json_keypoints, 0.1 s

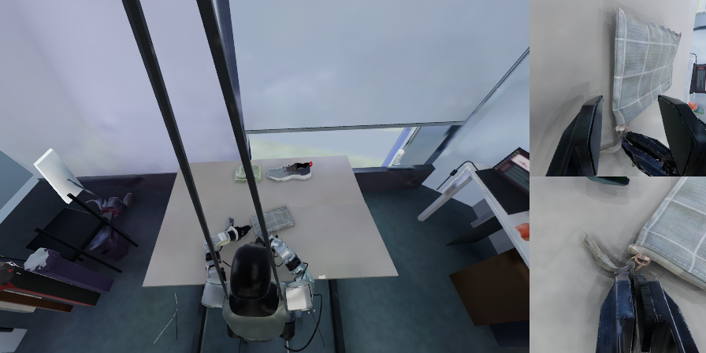R 293 8 14, 40 57 -71, 83 -56 2, 5. L 339 75 40, 53 -66 -52, 19 -51 84, 39. Camera -129 -52 1052, 63 4 -77, 4 -100 -2
{"right": {"points": [244.7, -61.1, 99.3, 283.0, 14.5, 13.5, 303.2, 0.7, 13.9]}, "left": {"points": [275.4, 154.9, 103.4, 345.2, 60.4, 65.1, 333.8, 90.3, 15.7]}}

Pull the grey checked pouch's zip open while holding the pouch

{"right": {"points": [245.1, -61.5, 123.2, 284.7, 14.2, 38.3, 301.3, 3.0, 38.5]}, "left": {"points": [275.3, 155.1, 103.4, 345.0, 60.8, 64.7, 333.7, 90.4, 15.9]}}
